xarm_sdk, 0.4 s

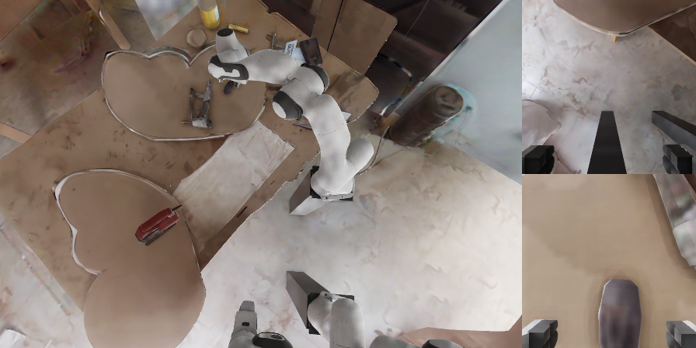R 523 -774 120, 3 19 -98, 96 -26 -2, 77. L 331 302 305, -1 -1 -100, 0 -100 1, 78. Camera 304 2 1289, 2 -25 -97, -100 -7 0
right.set_servo_cartesian([523.4, -774.1, 119.6, -178.9, -11.1, 74.6])
right.set_gripper_position(839)
left.set_servo_cartesian([330.7, 301.8, 305.0, 179.5, 0.6, 0.2])
left.set_gripper_position(850)

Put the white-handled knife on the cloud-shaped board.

right.set_servo_cartesian([518.2, -772.1, 126.2, -179.1, -11.0, 74.8])
right.set_gripper_position(850)
